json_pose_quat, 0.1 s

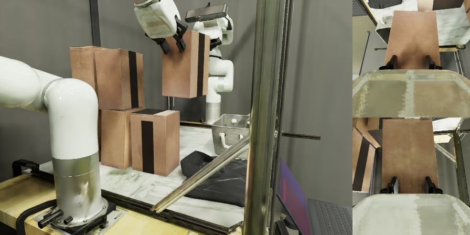R -111 60 419, 7 82 -57, -100 9 1, 50. L -95 224 417, -9 -72 -69, 99 -10 -1, 51. Camera -413 853 330, 44 -88 -19, -90 -44 0
{"right": {"position": [-0.111, 0.060, 0.419], "rotation": [0.340, -0.594, 0.657, 0.317], "gripper": 0.050}, "left": {"position": [-0.095, 0.224, 0.417], "rotation": [0.257, 0.682, 0.618, -0.296], "gripper": 0.051}}

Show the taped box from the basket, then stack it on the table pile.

{"right": {"position": [-0.101, 0.070, 0.415], "rotation": [0.329, -0.596, 0.666, 0.305]}, "left": {"position": [-0.085, 0.232, 0.416], "rotation": [0.247, 0.687, 0.622, -0.283], "gripper": 0.050}}
